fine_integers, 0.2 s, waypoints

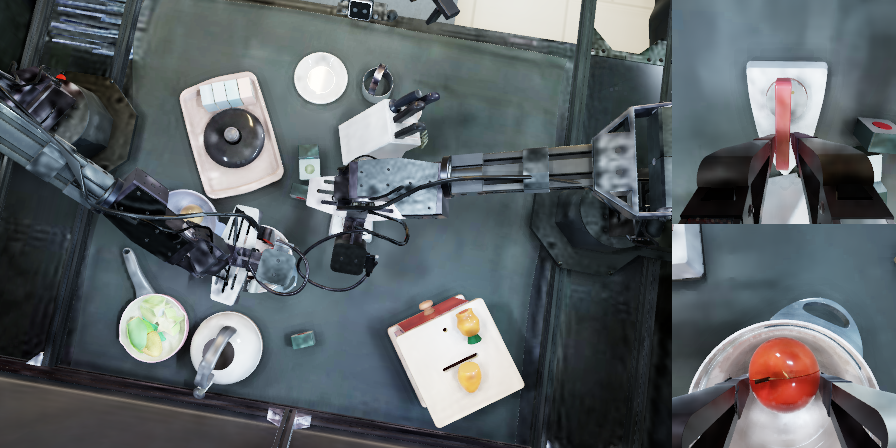R 177 -81 37, 4 40 -91, 100 -10 0, 49. L 55 53 57, -1 0 -100, 4 -100 0, 9. Camera 165 37 785, -9 -2 -100, -17 99 0
17723,-8062,3670,-20950,-19014,-4427,4907,5540,5327,5671,-31373,-634,105,897

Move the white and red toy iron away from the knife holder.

16907,-9218,7670,-21080,-18982,-4485,3476,6186,7468,8671,-31273,-555,145,0
